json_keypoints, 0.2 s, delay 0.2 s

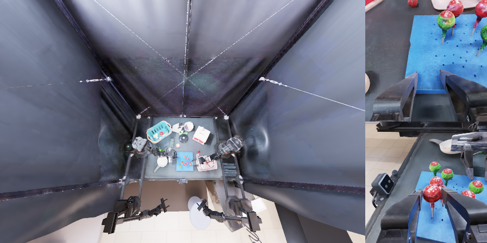R -171 -74 111, -22 94 -26, 97 22 -4, 24. L -71 60 32, 4 -90 -44, -100 -4 -1, 31. Camera -252 44 1246, 44 -3 -90, 0 -100 3
{"right": {"points": [-144.5, -187.1, 142.5, -192.6, -79.2, 111.8, -149.7, -69.6, 110.1]}, "left": {"points": [-76.0, 168.0, 84.5, -96.4, 59.2, 31.4, -45.2, 61.5, 31.7]}}

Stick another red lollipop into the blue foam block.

{"right": {"points": [-148.0, -182.4, 137.4, -188.6, -71.8, 110.2, -160.3, -65.4, 109.5]}, "left": {"points": [-75.8, 168.9, 84.4, -96.0, 61.1, 29.4, -45.5, 63.3, 29.7]}}
